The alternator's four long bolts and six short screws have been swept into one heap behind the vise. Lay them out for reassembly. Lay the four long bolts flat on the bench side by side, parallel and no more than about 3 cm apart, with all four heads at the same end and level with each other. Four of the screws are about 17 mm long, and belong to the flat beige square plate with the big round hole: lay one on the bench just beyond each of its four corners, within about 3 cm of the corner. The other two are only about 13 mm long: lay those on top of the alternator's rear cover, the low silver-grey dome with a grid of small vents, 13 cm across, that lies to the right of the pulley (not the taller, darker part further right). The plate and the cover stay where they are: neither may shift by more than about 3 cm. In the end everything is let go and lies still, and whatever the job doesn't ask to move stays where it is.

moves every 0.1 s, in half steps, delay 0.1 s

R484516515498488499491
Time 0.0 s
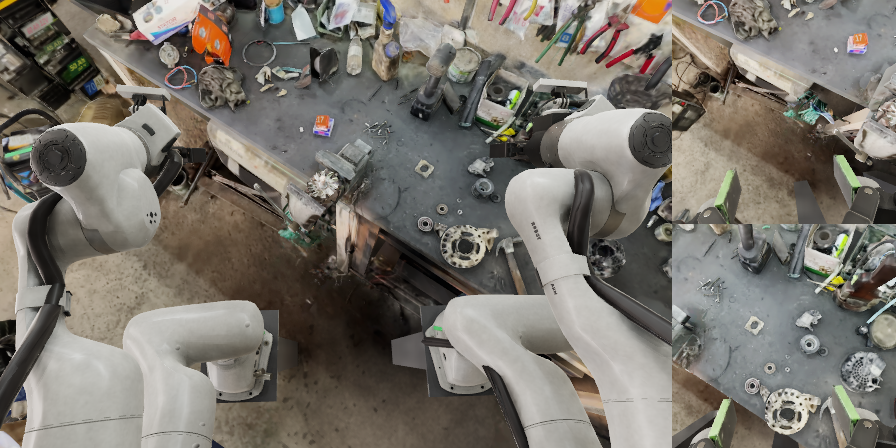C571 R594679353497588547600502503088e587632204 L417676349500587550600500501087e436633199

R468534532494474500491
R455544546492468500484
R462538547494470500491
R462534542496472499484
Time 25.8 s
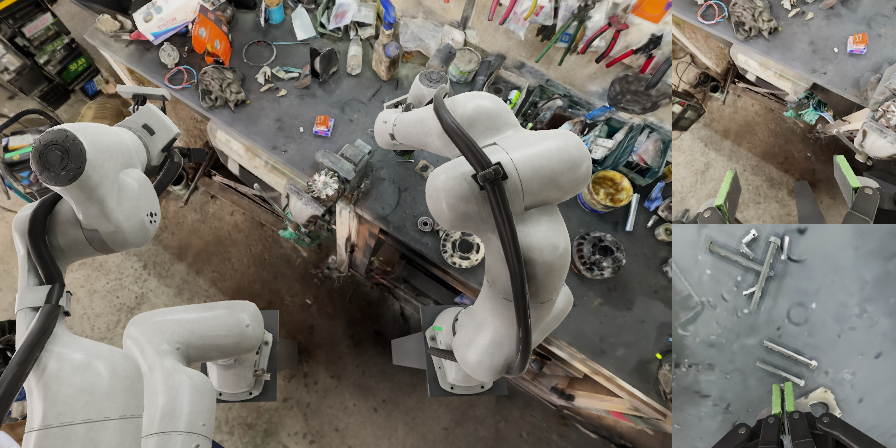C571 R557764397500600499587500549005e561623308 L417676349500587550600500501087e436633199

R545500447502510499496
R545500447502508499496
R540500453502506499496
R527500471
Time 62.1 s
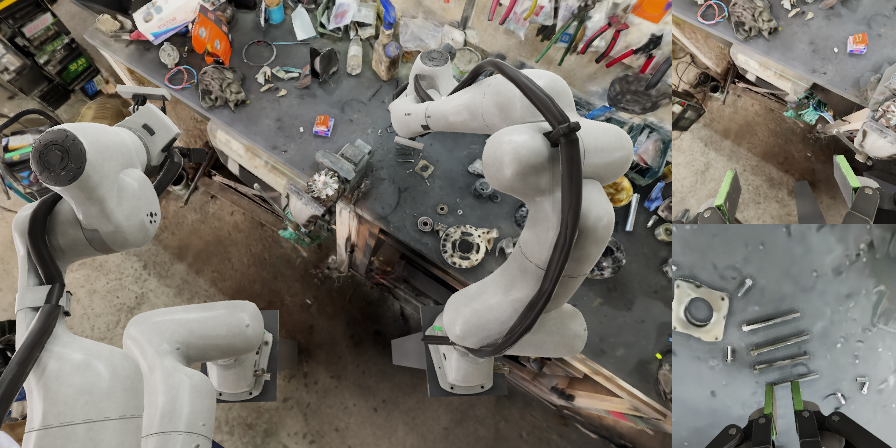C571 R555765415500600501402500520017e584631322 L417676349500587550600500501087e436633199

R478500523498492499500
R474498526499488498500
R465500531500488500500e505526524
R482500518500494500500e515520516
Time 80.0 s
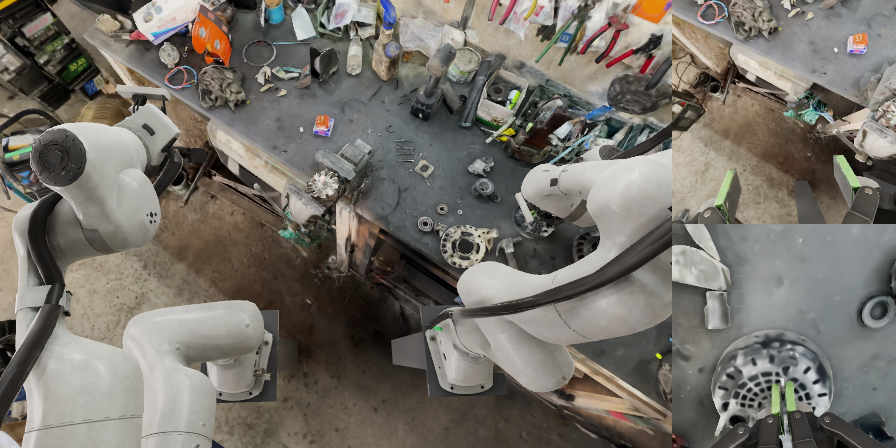C571 R647767349499600500463500593011e608613287 L417676349500587550600500501087e436633199

R503500503500500500495e494500508
hold
hold
hold
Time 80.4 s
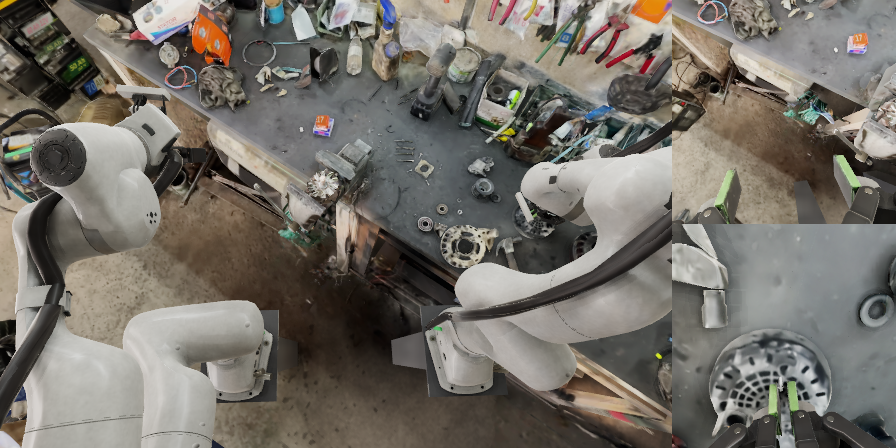C571 R648767349499600500463500593011e608614287 L417676349500587550600500501087e436633199

hold
hold
hold
hold
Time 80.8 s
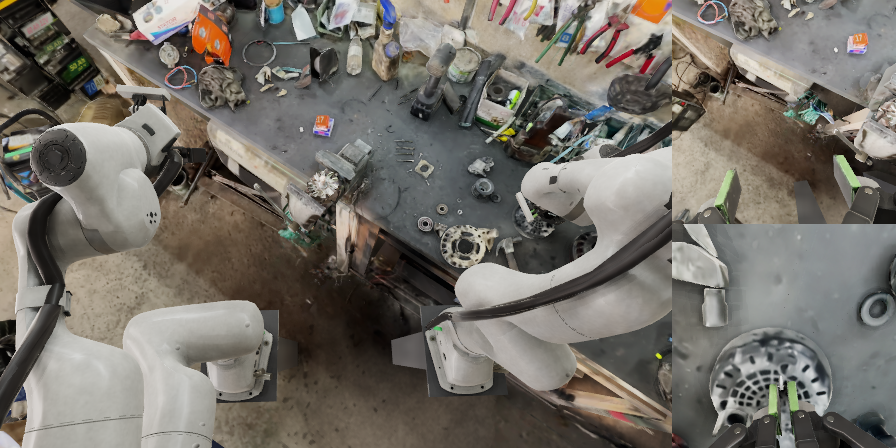C571 R648767349499600500463500593011e608614287 L417676349500587550600500501087e436633199

hold
hold
R500482500
R500464500
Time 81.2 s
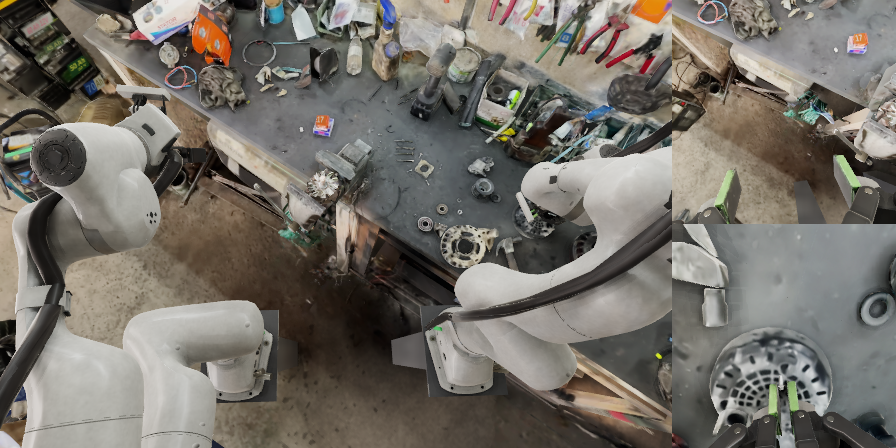C571 R648767349499600500463500593011e607613287 L417676349500587550600500501087e436633199

R480450510500504500500
R462454520500510500500
R444472531500512500500
R444486535500510500500
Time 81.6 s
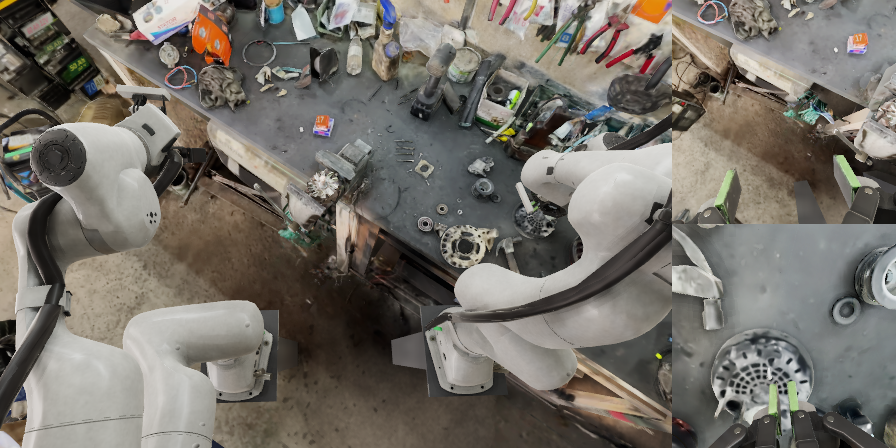C571 R643758353499600500467500594011e600610284 L417676349500587550600500501087e436633199

R442496536500510500500
R442498538500512500500
R440500538499512498500
R443500540499510498500
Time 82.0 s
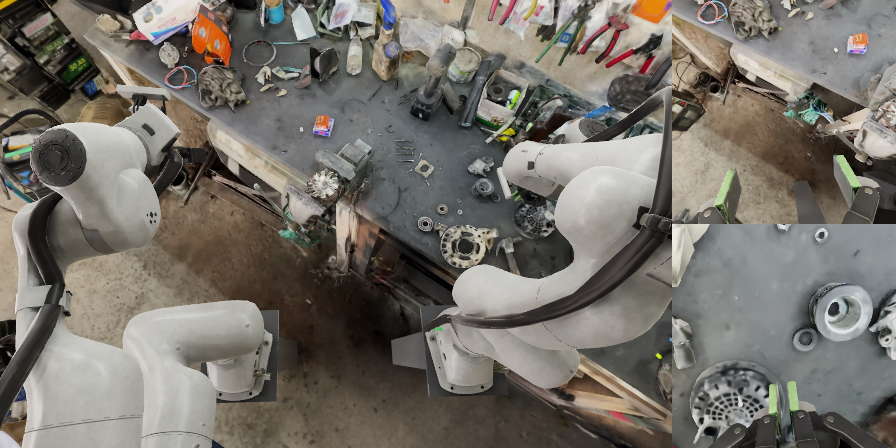C571 R631757360499600500475500597011e596610285 L417676349500587550600500501087e436633199

R443502540500510500500
R445502539500510500500
R442502538500512500500
R442502538500512500500
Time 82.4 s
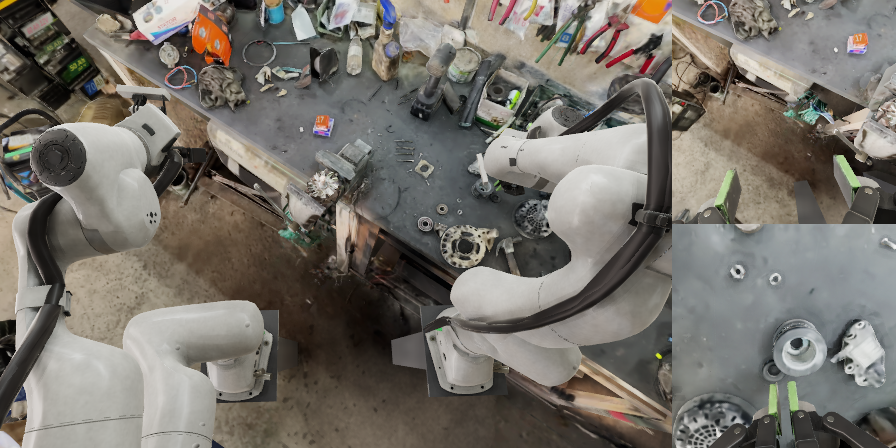C571 R619757368500600500482499598011e595611287 L417676349500587550600500501087e436633199

R443502540500510500500
R445502539498510499500
R443502540498510499500
R443500540500510500500
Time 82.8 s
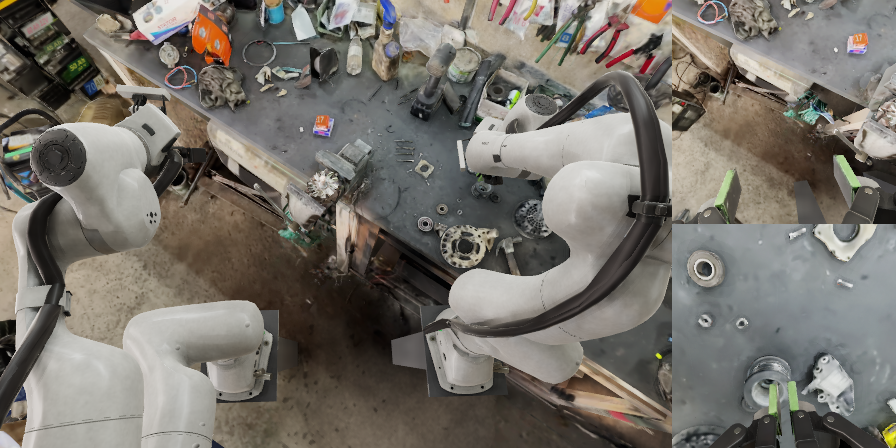C571 R606757376500600500490500599011e595612291 L417676349500587550600500501087e436633199

R443500540500512500500
R443502540500512500500
R443502542499510498500
R445502539499510498500
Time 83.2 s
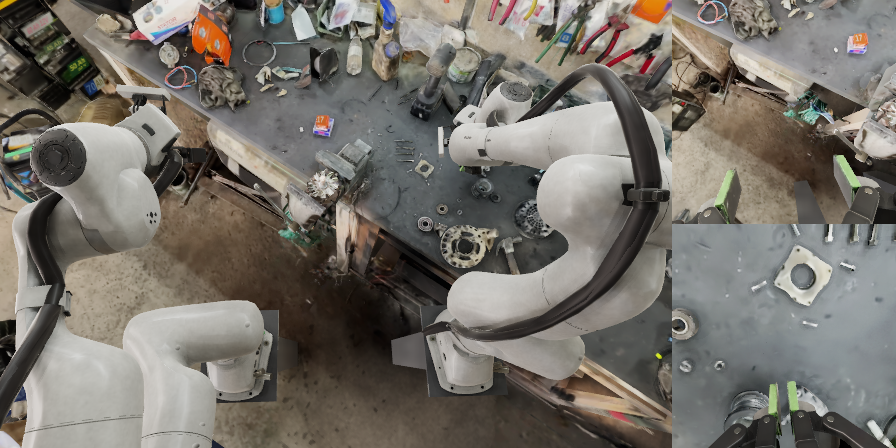C571 R594757384499600500498500600011e594614296 L417676349500587550600500501087e436633199

R445502539499510498500
R443502540500510500500
R445502541500512500500
R445502541500512500500
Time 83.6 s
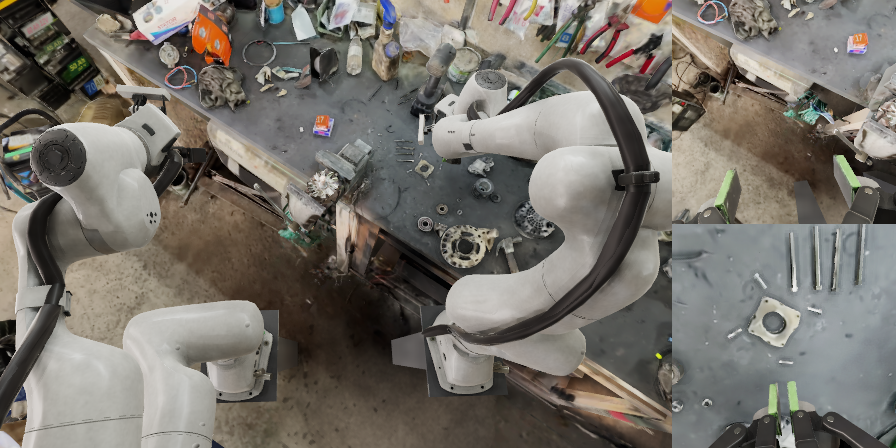C571 R582757392499600500505500600011e593617302 L417676349500587550600500501087e436633199

R445500541499510498500
R443502540499510498500
R445502541499512498500
R445502541500512500500
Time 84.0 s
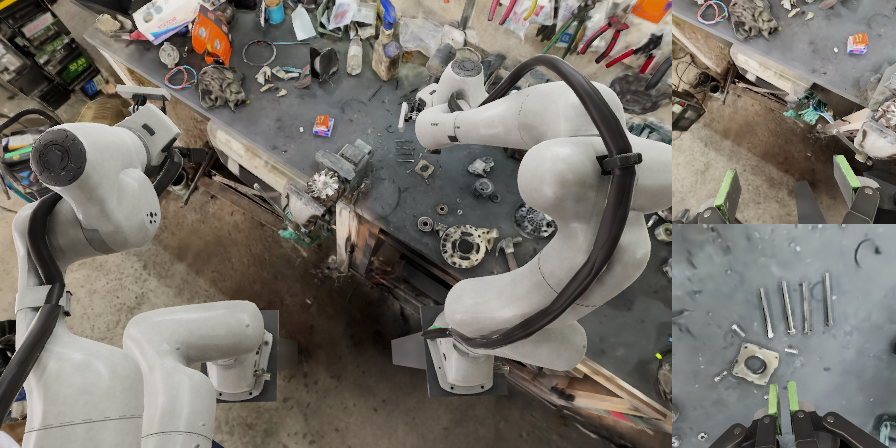C571 R569757400500600500513500599011e591620309 L417676349500587550600500501087e436633199

R445502541500510500500
R443502542499510498500
R443502542499510498500
R445502541501510498500
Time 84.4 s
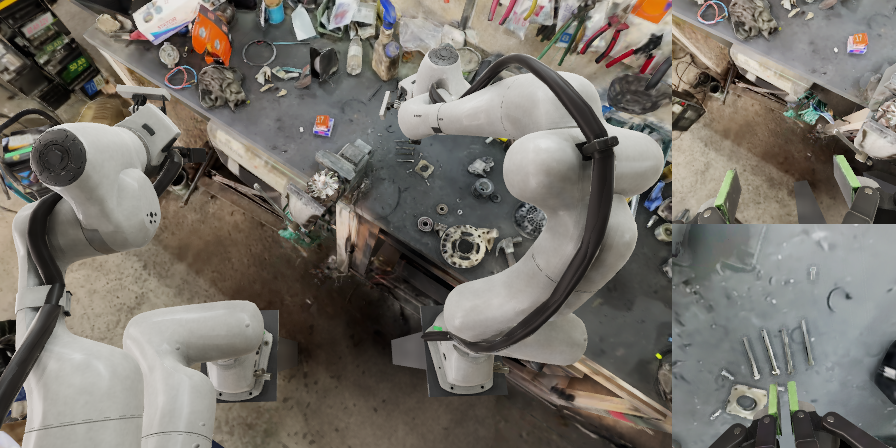C571 R557757408499600500520501598011e588625315 L417676349500587550600500501087e436633199

R447504541502512499500
R445506541500512500500
R468504526500506500500
R476510524499506498500e479520521
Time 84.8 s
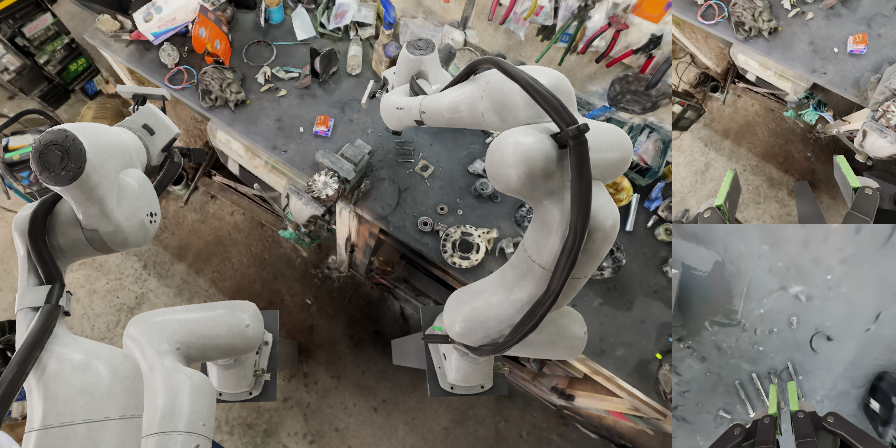C571 R546758416499600500528500596011e584630321 L417676349500587550600500501087e436633199

R475516522501508498500
R462518526500506500500
R479512514
R496508514500504500500
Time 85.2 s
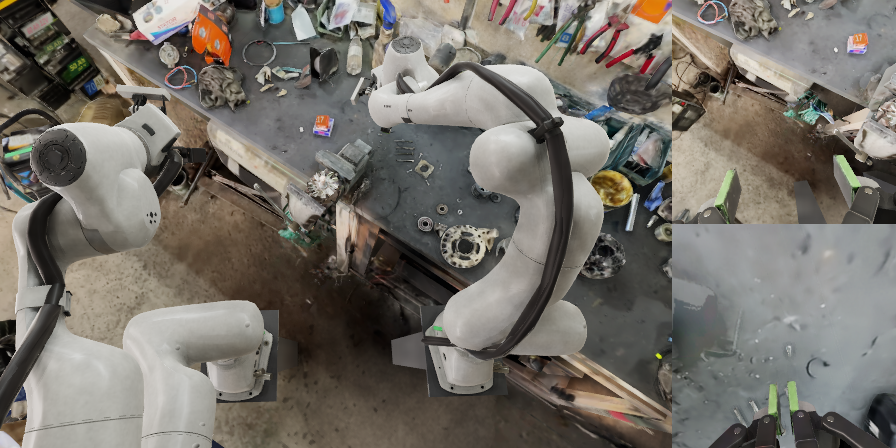C571 R540760420500600500531500595011e580634325 L417676349500587550600500501087e436633199

R491510511
R483516511500504500500
R489514512
R493508510501504498500
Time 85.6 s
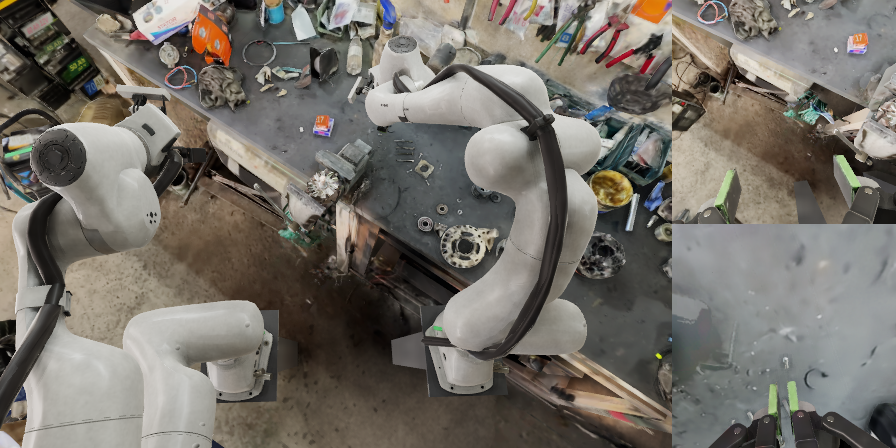C571 R537763422499600499533501594011e579637327 L417676349500587550600500501087e436633199

R492508509
R490510509
R493510510500502500500
R498506509
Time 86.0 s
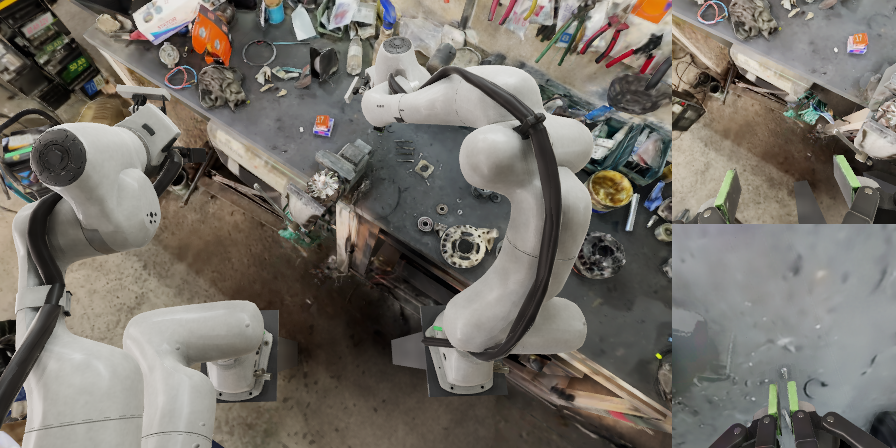C571 R535764423500600500534500594011e578639329 L417676349500587550600500501087e436633199

hold
hold
hold
hold
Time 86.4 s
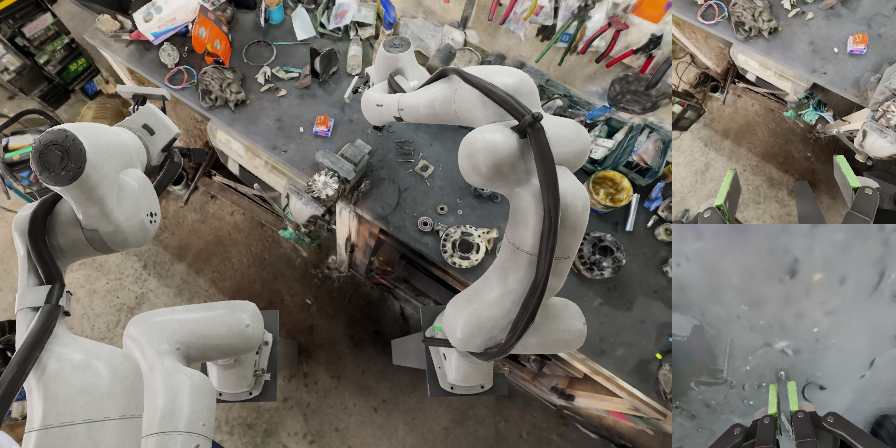C571 R535765424500600500535500594011e578640329 L417676349500587550600500501087e436633199

R500516500500496500500
R500532500500492500500
R499538502
R499532504
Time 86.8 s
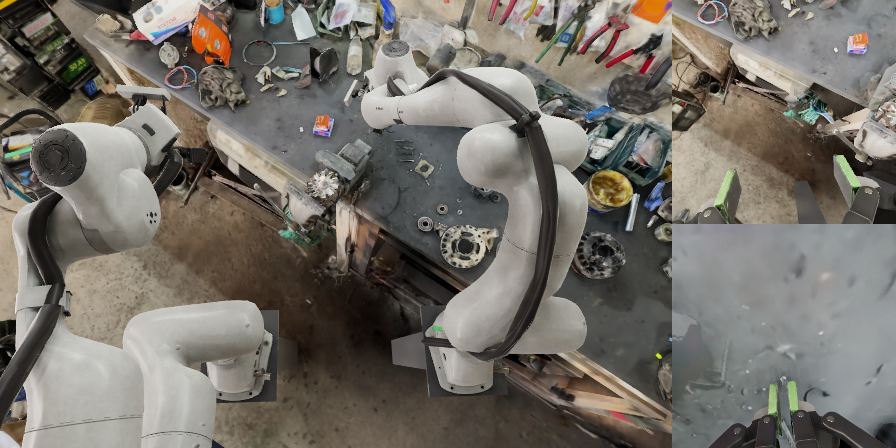C571 R535769423500600499532501595011e578642330 L417676349500587550600500501087e436633199

R499516504
R499512502
R501506502502500499490
R501504502502500499490
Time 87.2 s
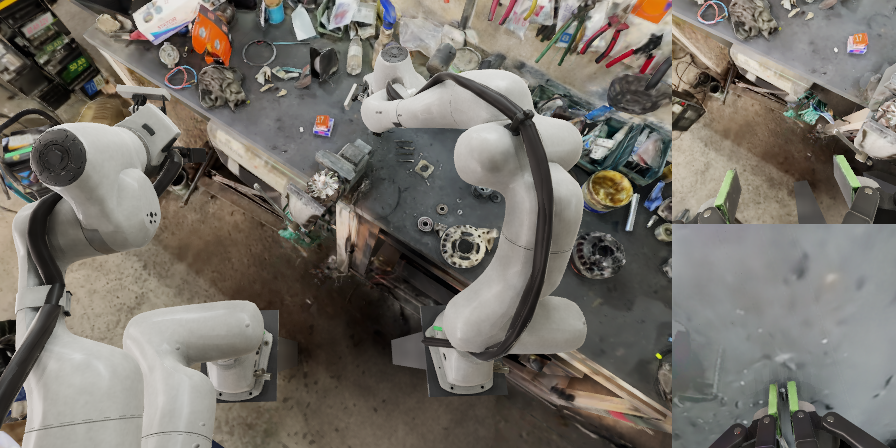C571 R535772424500600500532500595010e578644332 L417676349500587550600500501087e436633199

R500502500500500500492
hold
R499492498
R499482498
R499460498
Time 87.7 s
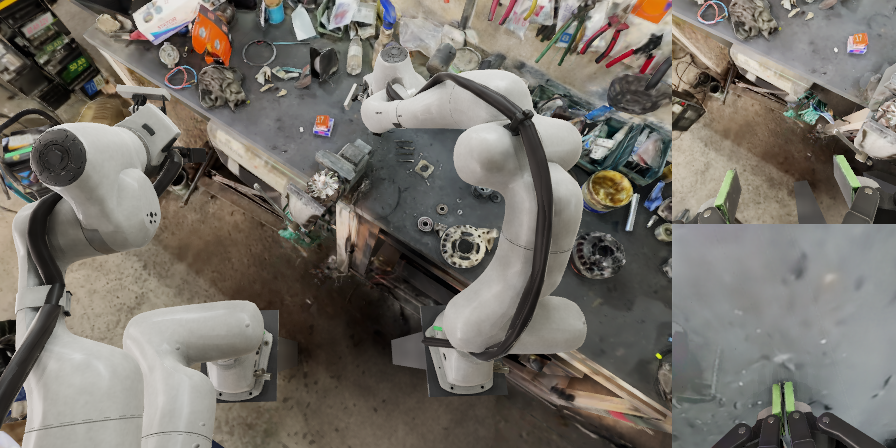C571 R535772424501600500532500595005e578643332 L417676349500587550600500501087e436633199

R501448496
R500466494
R501490496
R499506496
